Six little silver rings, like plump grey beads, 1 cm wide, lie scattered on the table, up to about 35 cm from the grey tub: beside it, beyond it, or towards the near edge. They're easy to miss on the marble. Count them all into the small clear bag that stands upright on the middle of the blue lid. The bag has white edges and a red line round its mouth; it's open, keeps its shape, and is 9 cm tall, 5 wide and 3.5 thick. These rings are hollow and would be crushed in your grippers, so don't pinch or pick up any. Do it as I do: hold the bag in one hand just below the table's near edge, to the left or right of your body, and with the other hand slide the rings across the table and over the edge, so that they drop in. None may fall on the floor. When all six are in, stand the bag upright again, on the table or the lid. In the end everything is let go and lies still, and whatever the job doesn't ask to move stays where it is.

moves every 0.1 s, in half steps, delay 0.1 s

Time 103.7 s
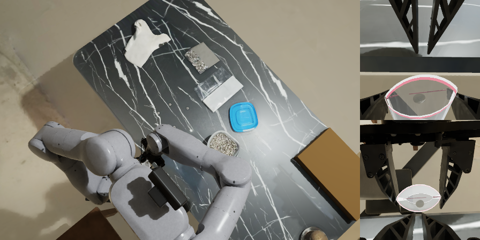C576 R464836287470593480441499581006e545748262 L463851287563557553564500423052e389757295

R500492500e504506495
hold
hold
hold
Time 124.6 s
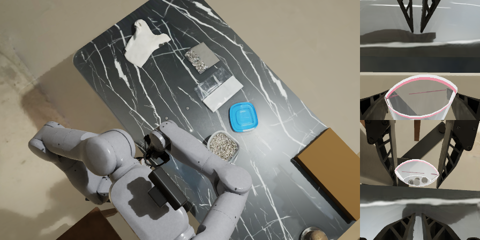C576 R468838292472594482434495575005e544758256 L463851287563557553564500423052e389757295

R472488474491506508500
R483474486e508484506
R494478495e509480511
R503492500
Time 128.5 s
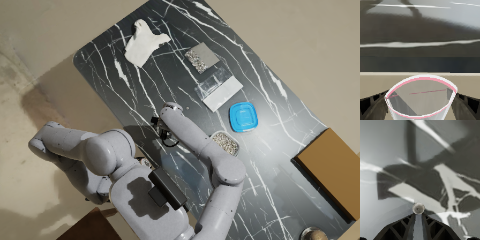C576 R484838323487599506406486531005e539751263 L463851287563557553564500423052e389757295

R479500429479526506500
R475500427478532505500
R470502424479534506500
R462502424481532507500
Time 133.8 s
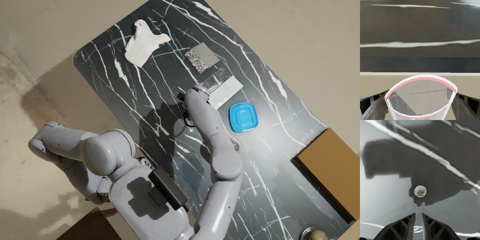C576 R512836352493597524413483546005e537743268 L463851287563557553564500423052e389757295

R489510491
R488504487
R485500477496500502500
R483500470493500502500e515512489
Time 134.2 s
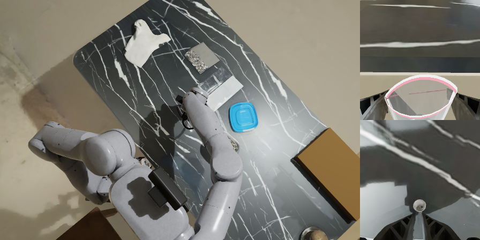C576 R511838350493597524413483546005e537745267 L463851287563557553564500423052e389757295

R479500463489502504500e512516489
R471500457486504507500
R469500453485502506500
R470500451485502506500
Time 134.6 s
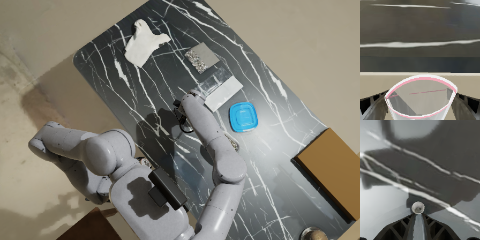C576 R507838342492598516414486549005e540746265 L463851287563557553564500423052e389757295

R467500449485506506500
R467498446485508506500
R463498442484508507500
R462498439484510507500
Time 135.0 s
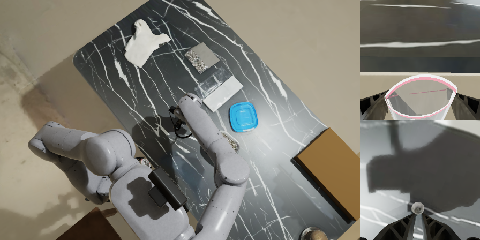C576 R502838331490599505416489554005e542748264 L463851287563557553564500423052e389757295

R458498438484514507500
R455498436485514508500
R452498433485516508500
R450498432487520510500
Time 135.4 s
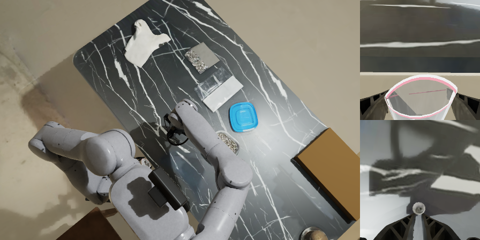C576 R494838319486599495423492563005e544750261 L463851287563557553564500423052e389757295

R445498432489520509500
R443498431491518508500
R438498434491514508500e508506491
R436498436491512508500e504504495
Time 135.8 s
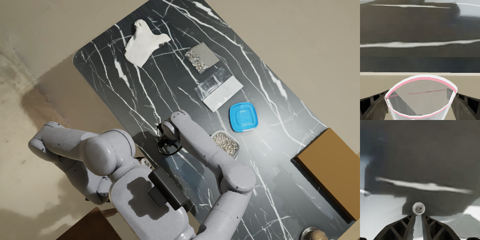C576 R483838305479597490433493574005e547754257 L463851287563557553564500423052e389757295

R446498444493506505500
R443498447493504505500
R449500455493502505500
R453498460496500505500
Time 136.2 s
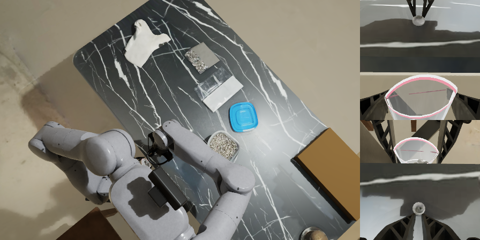C576 R473838295475596487438495578005e546756256 L463851287563557553564500423052e389757295

R454498464496498505500
R454498464
R468484476e494492510
R479470485e501482511
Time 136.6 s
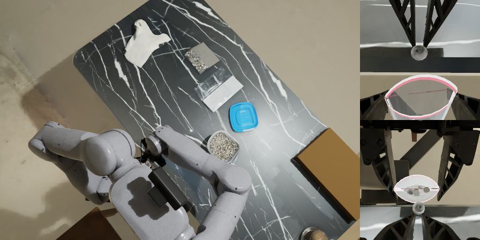C576 R465838288473595484438495578005e545758256 L463851287563557553564500423052e389757295

R494476498
R496490499
R497496500
R497496500
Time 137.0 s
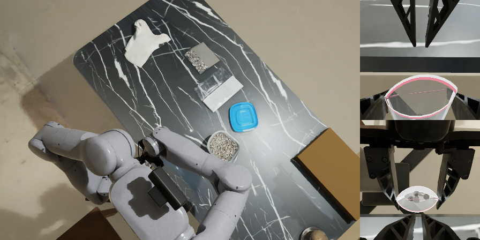C576 R464835287473595484437495578005e545756257 L463851287563557553564500423052e389757295

R497496500
R497496500
R497496500
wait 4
R523482501
R547464503
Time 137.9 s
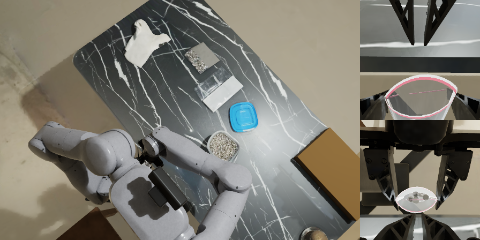C576 R463835287473595484437495578005e545756258 L463851287563557553564500423052e389757295

R582446502500504500500 L495482496
R603438496498506499500 L491462492
R619442480498514499500e597430444 L488436490
R625450464497520500500e600426425 L489418491
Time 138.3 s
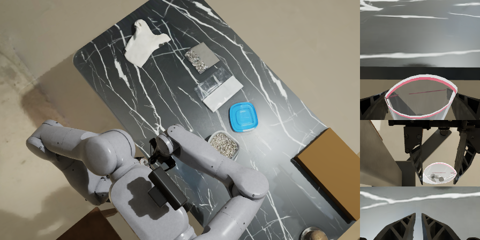C576 R478823285472594483439496579005e558748251 L463846286563557553564500424052e388753297

R635458452497524497500 L494408492
R633462445497528497500 L497406495
R616466446496526499500 L509412505
R608470450496524499500e549442392 L518420513
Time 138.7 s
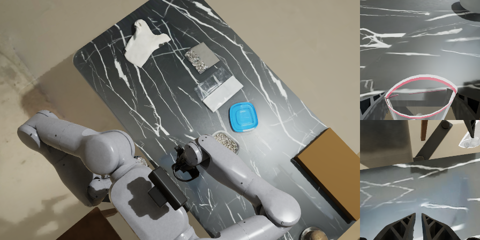C576 R502814275469594485452498588005e575737233 L462828286563557553564500424052e385744303

R584476463497520500500e533446418 L543452536
R569482472497516497500 L563484553e507496519
R534492484498508499500 L576496565e508510512
R514500493 L575498563
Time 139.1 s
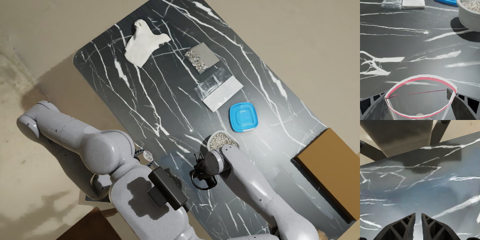C576 R516809269468594487463500593005e581729218 L471821293562558552564500423052e386741309

R503502497 L555512547
L534526528
Re500486503 L512528513
Re502484504 L505518507
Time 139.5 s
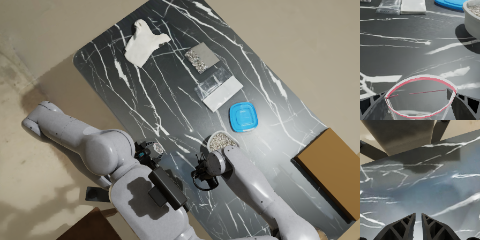C576 R517809268468594487463500593005e581728217 L480824300563557552564499423052e388744309

L503508503
L502504501
L500504500
L497504500
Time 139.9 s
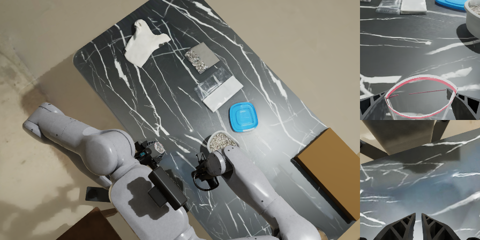C576 R517810268468594487463500593005e581726217 L481825300563557553564499424052e388746309

L497504500
L497504500
L497504500
L497504500
L497504500
L497504500
L497504500
L497504500
L497504500
R500500500500500500540 L497504500499500502530
R500500500500500500540 L497504500499500502530
R500500500500500500540 L500500500500500500521
R500500500500500500540
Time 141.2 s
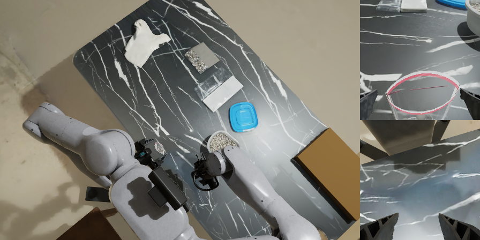C576 R517810268468594487463500593044e581726217 L480826300563558552565499424079e388746309

R500500500500500500533
R500500500500500500517
hold
hold
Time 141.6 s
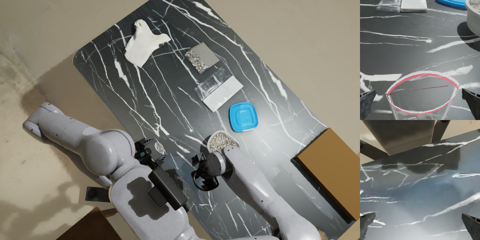C576 R517810268468594487463500593082e581726217 L480826300563557552564499424081e388745309

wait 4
L491492492
L482484484
L468474473
L460468466
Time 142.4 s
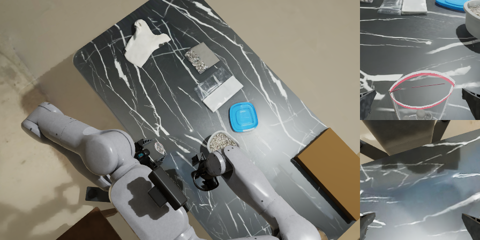C576 R517810268468594487463500593082e581726217 L478823299563556553565499424081e387744309

L463474466
L469480471
L482490484
L492498494
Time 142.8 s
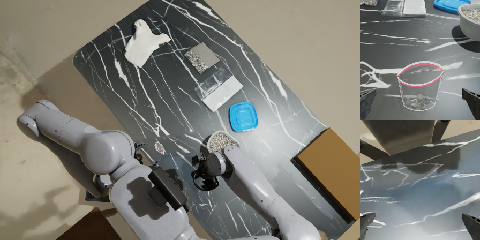C576 R517810268468594487463500593082e581726217 L472818294563557553565499424081e386740310

hold
hold
hold
hold
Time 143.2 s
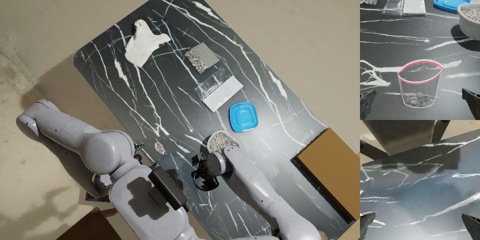C576 R517810268468594487463500593082e581726217 L472818293563557553564499424081e386739310

hold
hold
hold
hold
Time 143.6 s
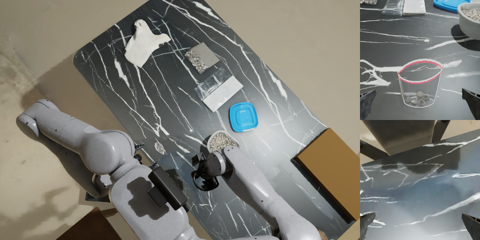C576 R517810268468594487463500593082e581726217 L472818293563557553564499424081e386739310

hold
hold
hold
hold
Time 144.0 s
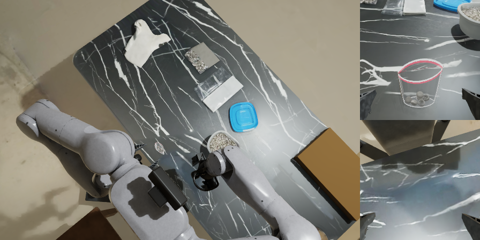C576 R517810268468594487463500593082e581726217 L472818293563557552565499424081e386739310

done
